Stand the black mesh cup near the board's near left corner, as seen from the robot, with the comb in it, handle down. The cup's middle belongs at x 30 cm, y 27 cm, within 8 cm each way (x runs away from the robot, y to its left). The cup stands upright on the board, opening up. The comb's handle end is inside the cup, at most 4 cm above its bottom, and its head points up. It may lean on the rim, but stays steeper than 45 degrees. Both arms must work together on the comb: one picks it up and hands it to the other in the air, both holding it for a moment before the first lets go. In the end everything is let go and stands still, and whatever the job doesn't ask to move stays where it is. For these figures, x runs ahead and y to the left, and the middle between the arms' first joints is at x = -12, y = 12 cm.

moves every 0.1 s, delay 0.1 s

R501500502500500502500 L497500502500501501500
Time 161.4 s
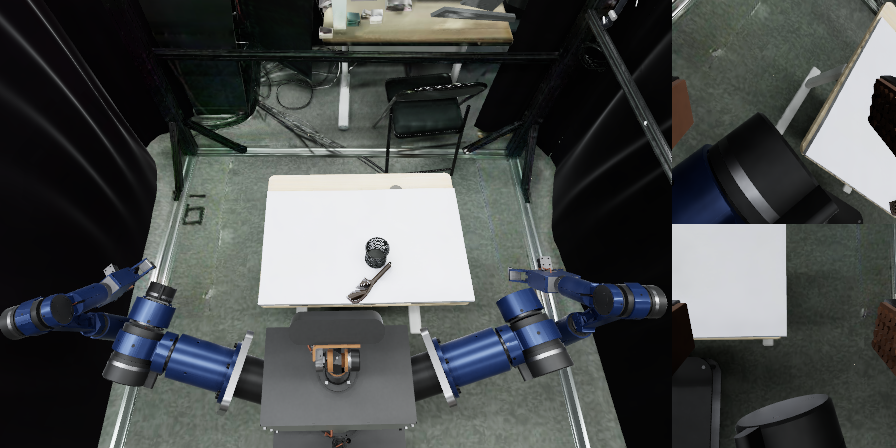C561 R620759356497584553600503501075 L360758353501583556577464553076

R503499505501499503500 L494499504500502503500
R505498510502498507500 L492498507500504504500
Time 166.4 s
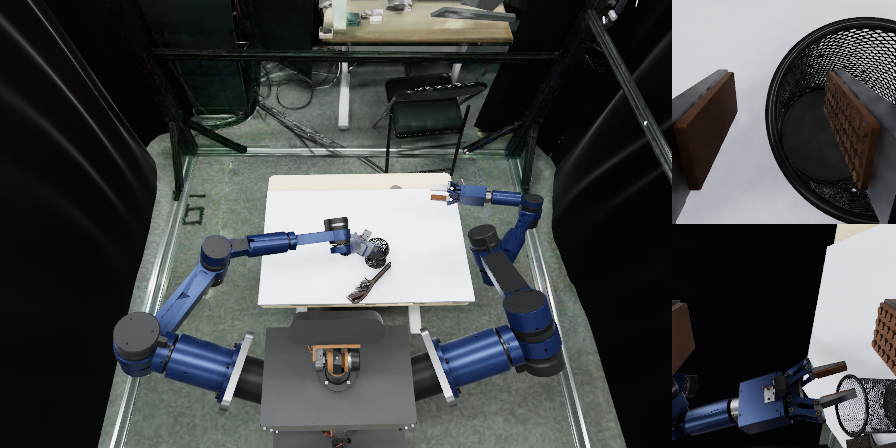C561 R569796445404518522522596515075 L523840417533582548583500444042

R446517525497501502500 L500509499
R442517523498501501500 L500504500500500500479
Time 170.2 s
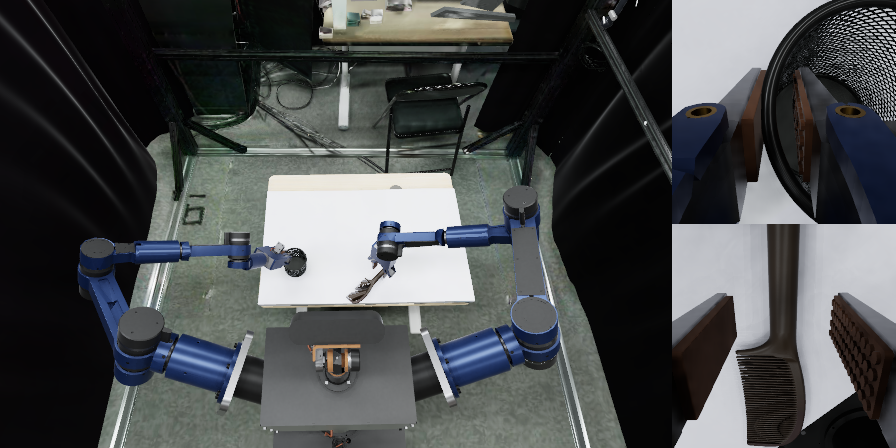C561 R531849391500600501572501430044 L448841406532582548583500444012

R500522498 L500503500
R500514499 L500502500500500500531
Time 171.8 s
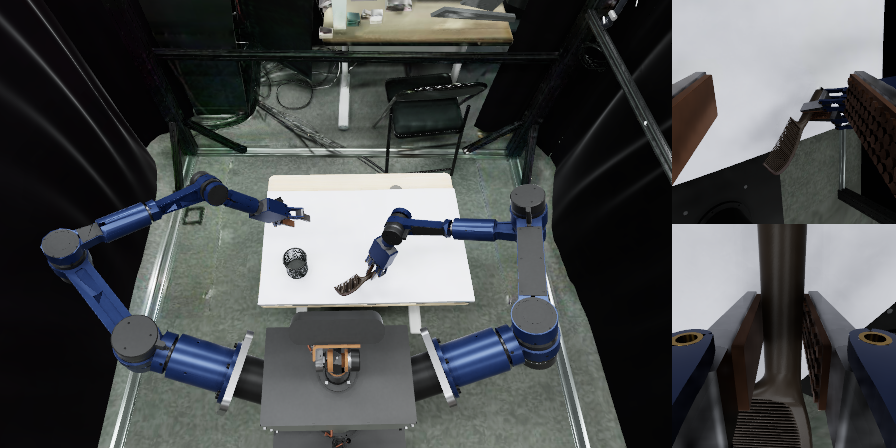C561 R520844387474595481557499418018 L466784409561577518579438498059

R467460526489522522490 L519496505494496495500
R472458534493521521490 L513503502498498498500
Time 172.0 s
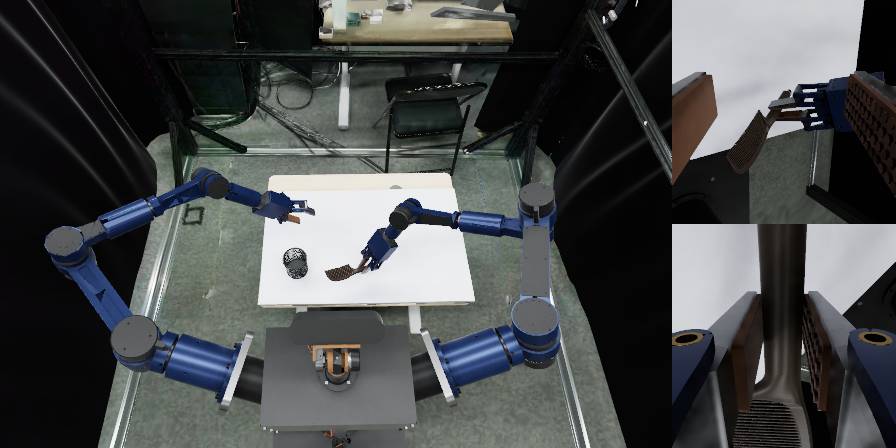C561 R512836391454586478542499409018 L470781411564575516575434506059

R477458540495520519490 L507506501
R484466535496516514490 L503504500
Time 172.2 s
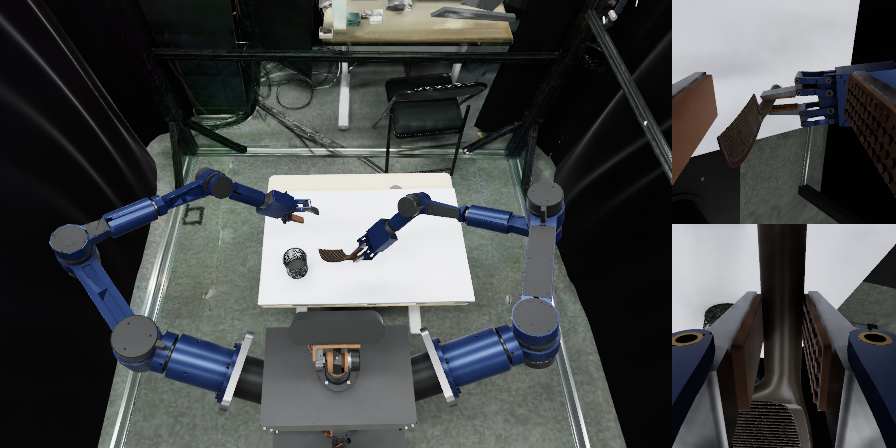C561 R506826399438577482527499404017 L472782411565574516574433508059

R489473530498512510490
R494483518499507506490
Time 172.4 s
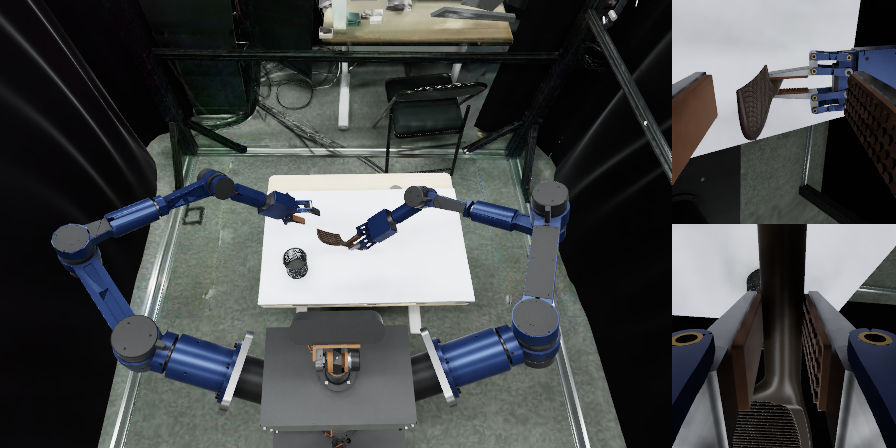C561 R502819406429570488516499401018 L473782411565574516574433508059

R498492508500503503490
R500497503
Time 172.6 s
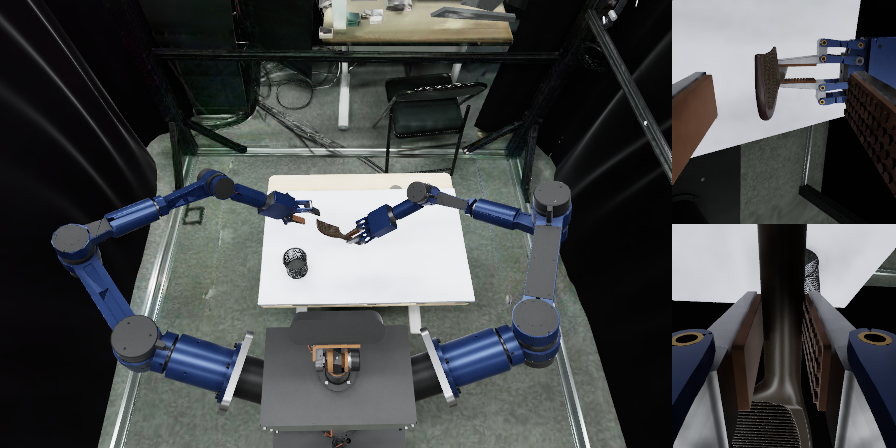C561 R502816410426567491512499401017 L473782411565574516574433508059

hold
hold
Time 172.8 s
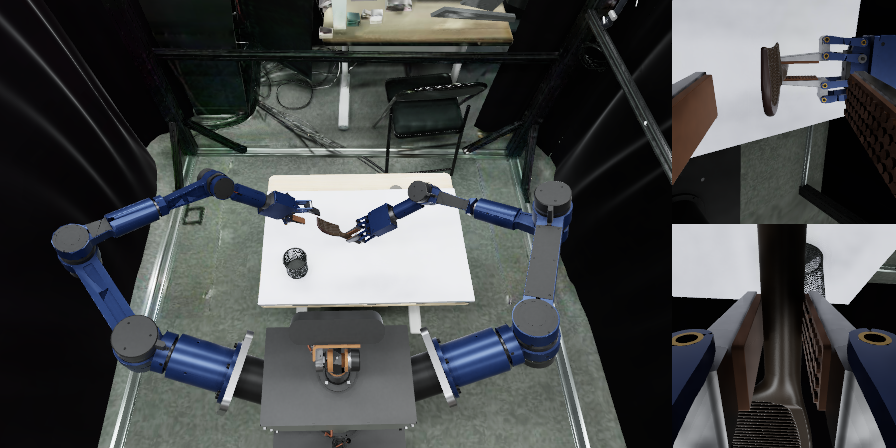C561 R502816410426567491511499401017 L473782411565574516574433508059

hold
L503504499500500500481
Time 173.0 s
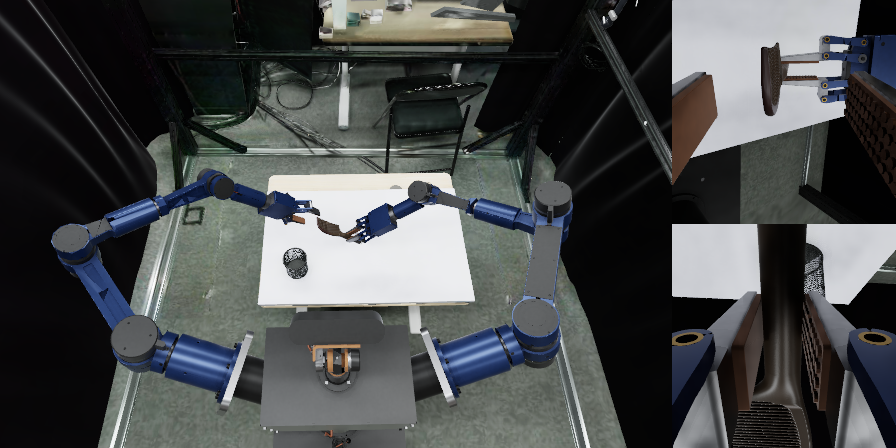C561 R502816410426567491511499401017 L473782411565574516574433508059

L506508499499501500481
L512518497499501499487
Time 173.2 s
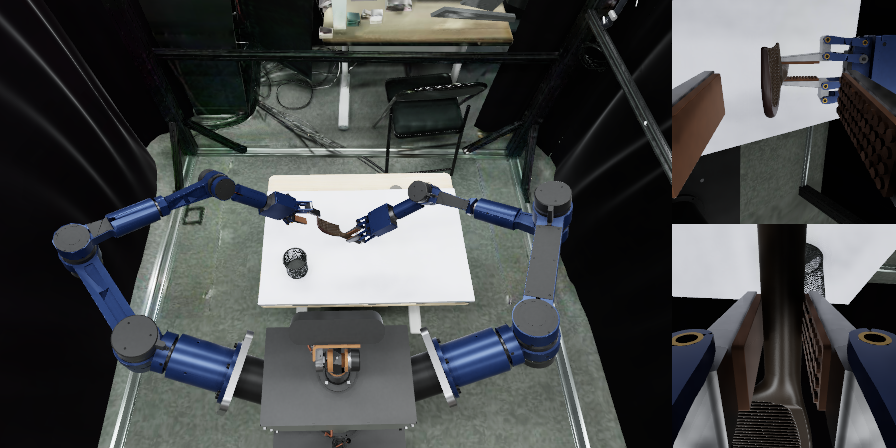C561 R502816410426567491511499401017 L474783411565574516574433508046

L517525496
L518527496
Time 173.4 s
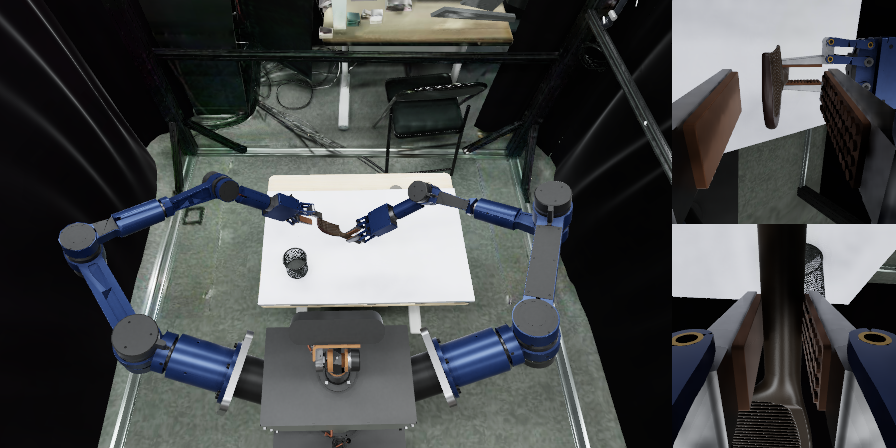C561 R502816410426567491511499401017 L477788411566574515574433508038

L520527496
L514518498
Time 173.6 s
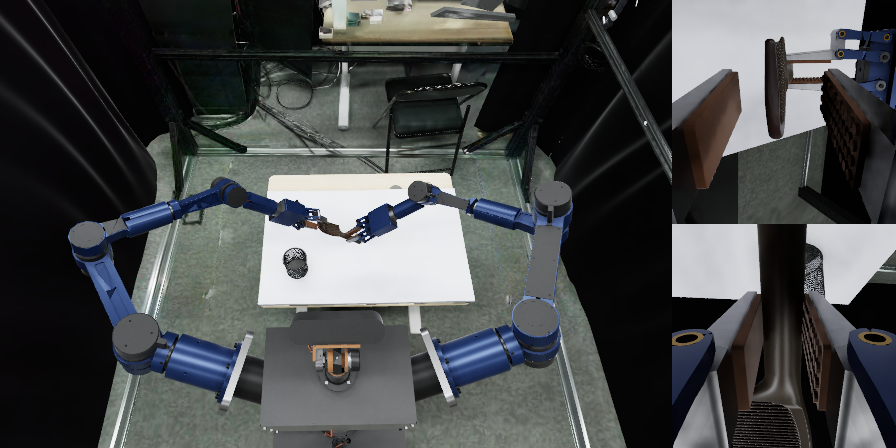C561 R502816410426567491511499401017 L481793410566574515574433508038

L508510499
L504505500500500500461
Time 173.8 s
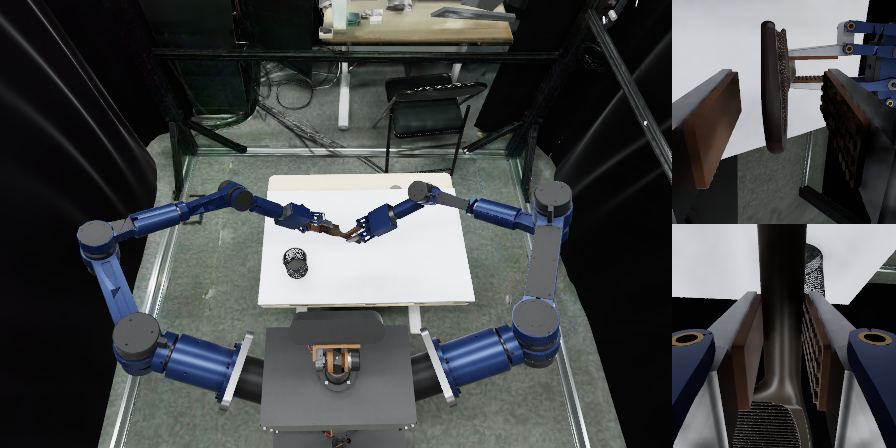C561 R502816410426567491511499401017 L483797410566574515574433508038

L501501499500500500461
L500500500500500500474
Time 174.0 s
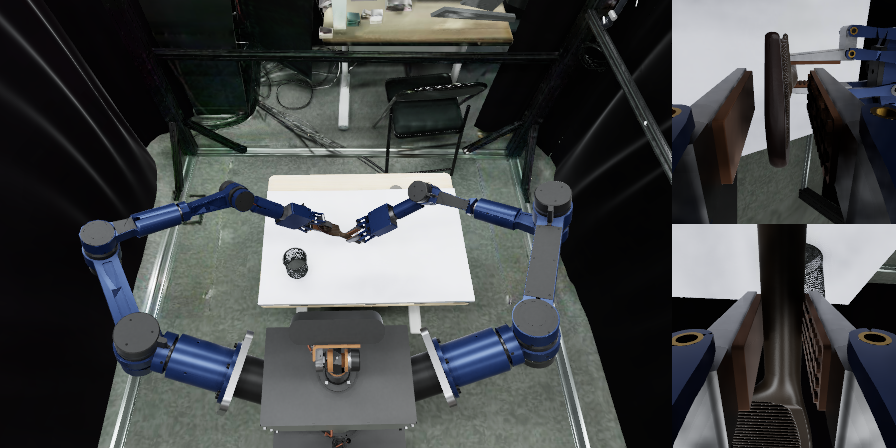C561 R502816410426567491511499401017 L484797410566574515573433508016

L500500500500500500494
L500500500500501500495
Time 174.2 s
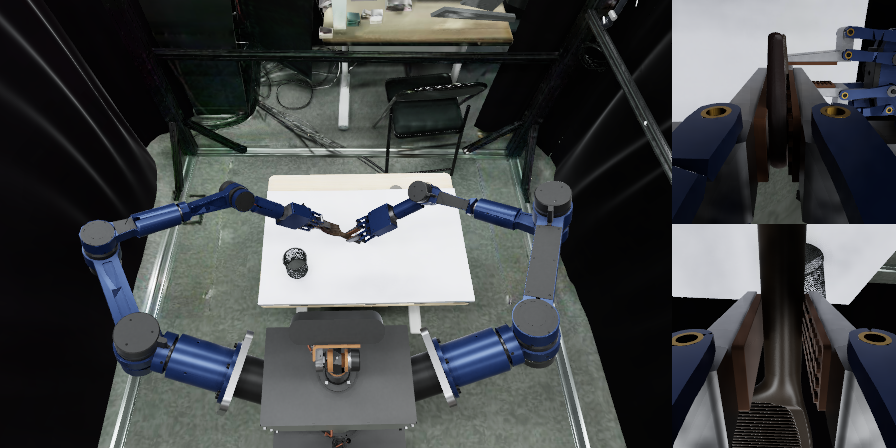C561 R502816410426566491511500401017 L484797411566573515573432508006

L500500500500501500495
L500500500501500500495
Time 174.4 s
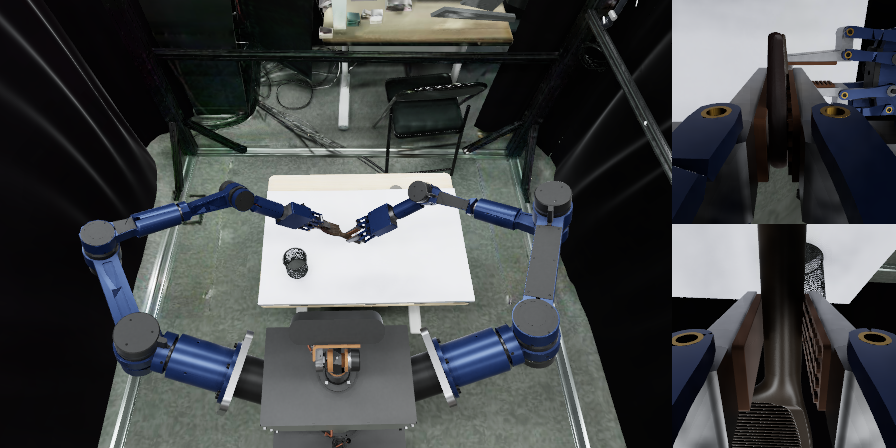C561 R501816410426566491511499401017 L484797411566573515573432508006

hold
hold
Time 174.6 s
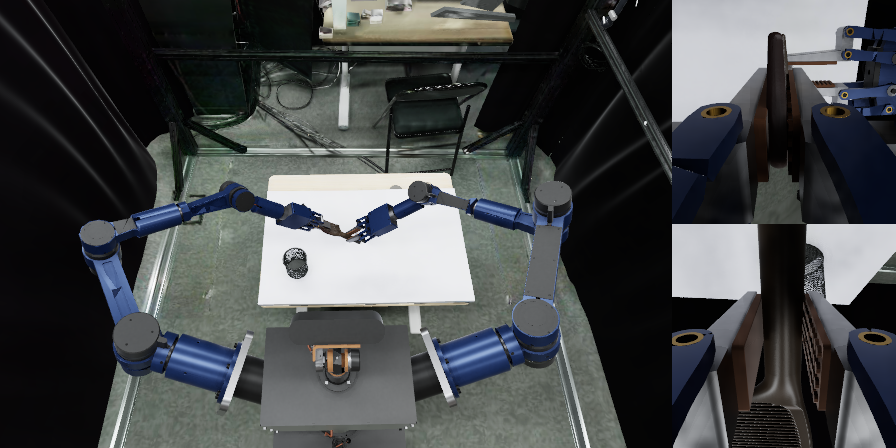C561 R502816410426567491511500401017 L484797411566573516573432508006

hold
hold
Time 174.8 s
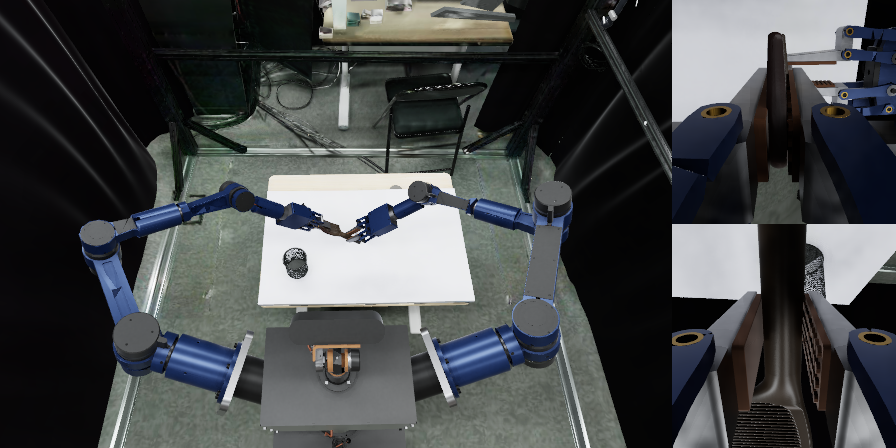C561 R502816410426567491511500401017 L484797411566573515573432508006

R500500500500500500535
R500499500500500500535
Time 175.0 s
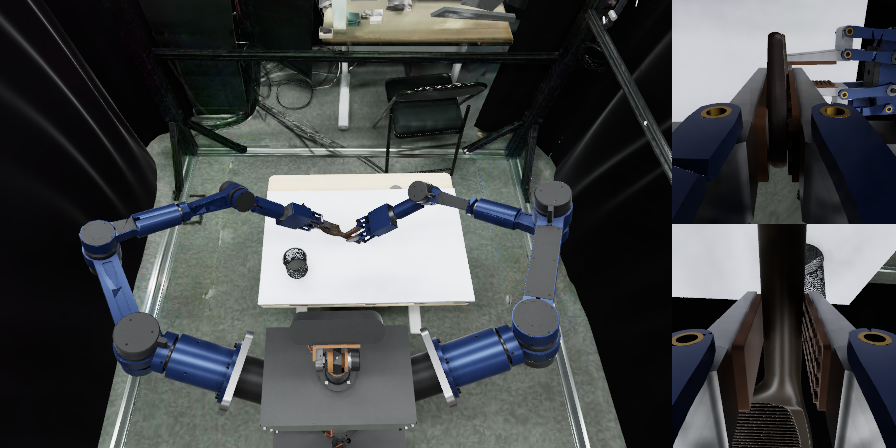C561 R502816410426567491511500401020 L484797411566573515573432507006

R507493500500500500530
R514488501500500500511
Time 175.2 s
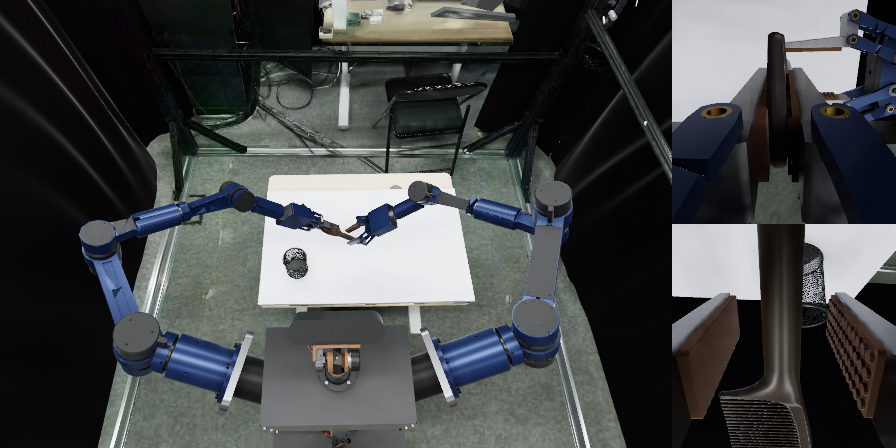C561 R502815410426566491511500401046 L484797411566573515573432507005

R527478504 L496499499500500501495
R537470504 L493498498499500502495
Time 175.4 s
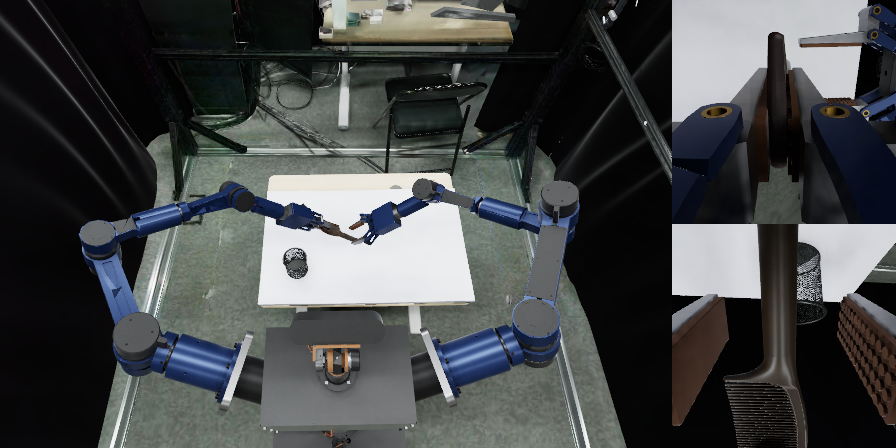C561 R506812410426566491512499401051 L484797411566574516574433507005

R544467506 L480495495499500505495
R548466506 L468492492500500508495
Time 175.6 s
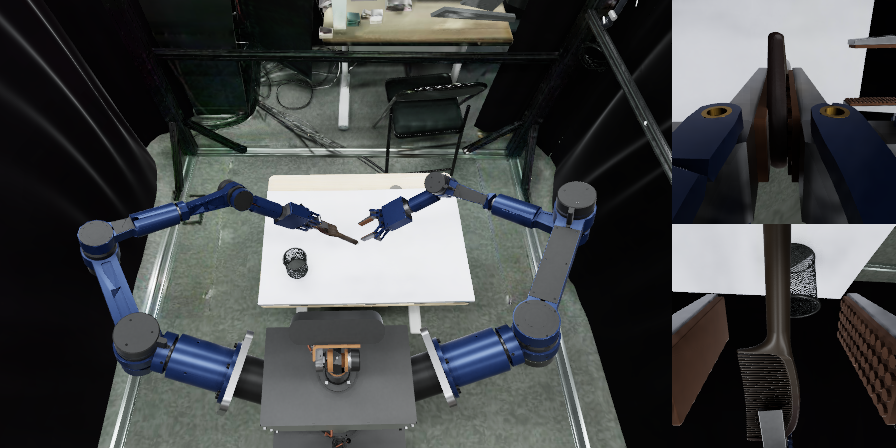C561 R515805411426566491512499401051 L481797410564576515575435508005

R539473506 L456488490500500511495
R530480505 L447485487499500513495
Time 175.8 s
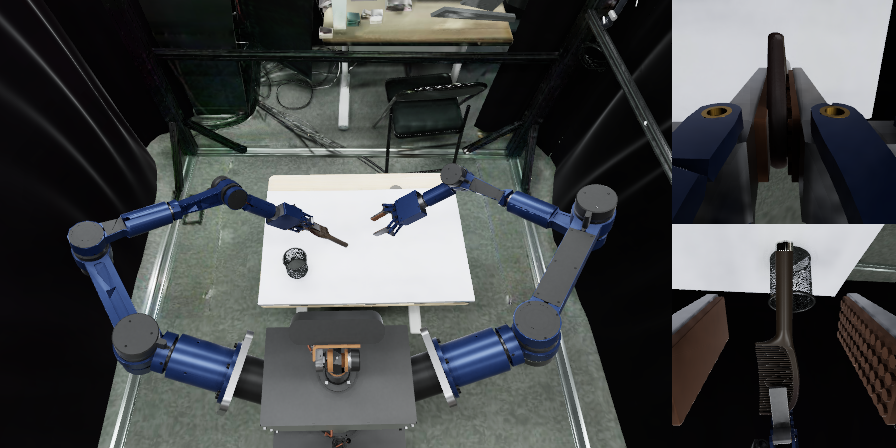C561 R525799412426567491511499401051 L473795407558580514580441508005

R517489502 L446484488500499513495
R506495502 L447484489500499513495
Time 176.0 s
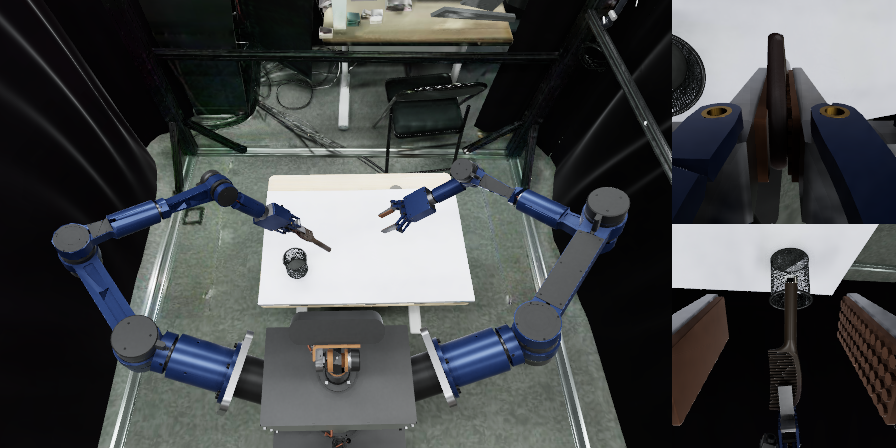C561 R530795413426567491511499401051 L461793403549586513586449509005

R502499500 L456487491499500510495
L467490493500500507495
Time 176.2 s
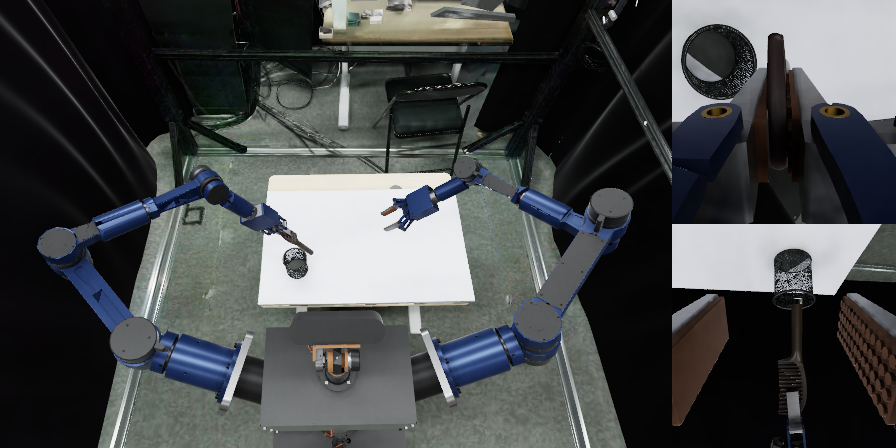C561 R531794413426567491511500401051 L450790401541590512590458510005

L481494496500500505495
L492497499
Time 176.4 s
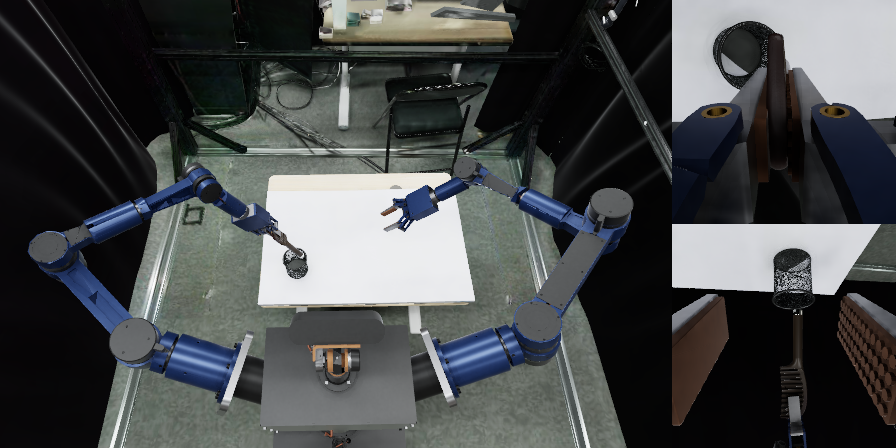C561 R531794413426567491511500401051 L444788399537592512592462510005

L498499500
hold
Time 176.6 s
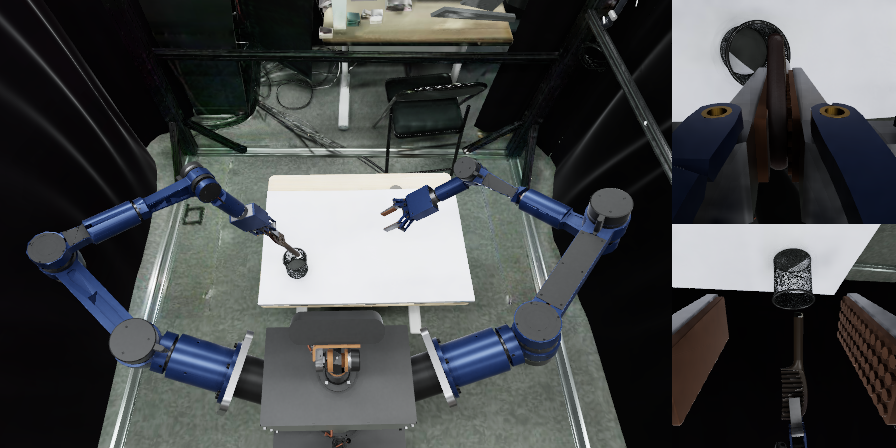C561 R531794413426567491511500401051 L443788399536593512592463510005

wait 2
L499504500
L499508500
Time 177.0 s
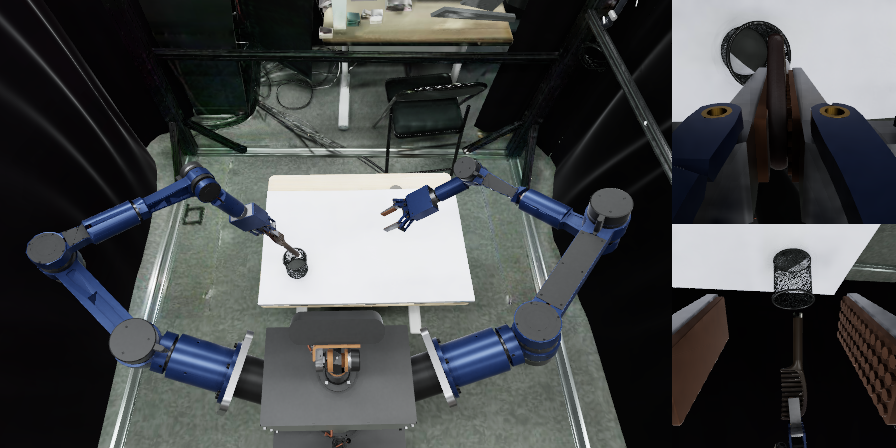C561 R531794413426567491511500401051 L442788399535593512593463510005

L499520500
L499530501
